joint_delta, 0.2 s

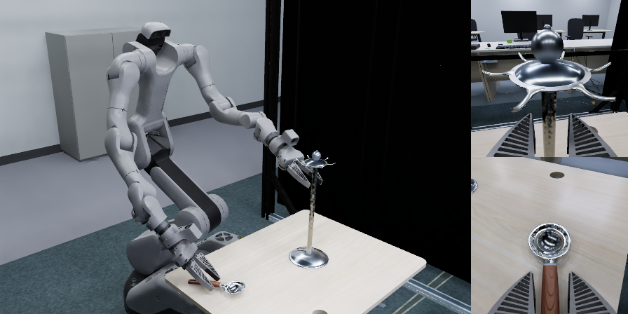R joints -58 -29 9 -51 -1 -17 40, 467 -461 26, 68 18 -71, 25 -97 -1, 46. L joints 37 -7 26 -67 -10 30 3, 661 -110 315, 85 -39 -35, -42 -91 0, 47. Base. Camera 1266 -1551 970, -51 79 -34, 84 54 0

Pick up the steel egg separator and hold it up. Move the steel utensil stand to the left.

R509501498518499515500457 L493501502514498489501457 B500500500
